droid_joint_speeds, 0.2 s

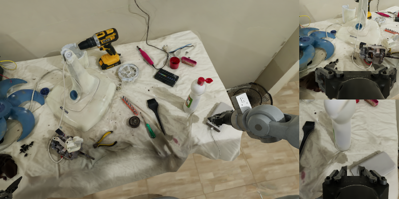R joints -77 -29 20 133 124 -22 24, 396 -303 80, 49 11 -87, 20 -98 0, 30. L joints 143 -52 -113 -120 -52 34 51, 299 475 165, 75 -28 -60, -36 -93 -1, 102. Camera 95 33 846, 50 -10 -86, -19 -98 0

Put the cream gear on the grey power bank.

[-0.73, -0.11, 0.88, 0.06, 0.38, 0.18, 0.38, 0.71, 0.00, 0.00, 0.00, 0.00, 0.00, 0.00, 0.00, 0.00]
